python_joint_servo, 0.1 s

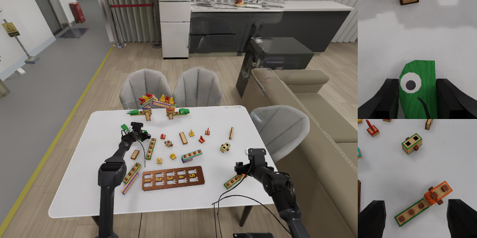R joints -3 55 -46 0 43 1, 271 -302 233, 67 -3 -74, -5 -100 -1, 60. L joints -1 145 -114 -25 21 32, 639 237 22, 68 -17 -71, -25 -97 0, 33. Camera -68 23 907, 69 -3 -72, -5 -100 0
right.servo_j([-0.053, 0.956, -0.795, 0.005, 0.747, 0.012])
right.gripper.move(0.060)
left.servo_j([-0.020, 2.528, -1.994, -0.436, 0.372, 0.552])
left.gripper.move(0.033)

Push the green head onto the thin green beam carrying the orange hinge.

right.servo_j([-0.034, 1.002, -0.842, 0.085, 0.804, 0.094])
right.gripper.move(0.061)
left.servo_j([-0.025, 2.483, -1.992, -0.375, 0.406, 0.505])
left.gripper.move(0.000)
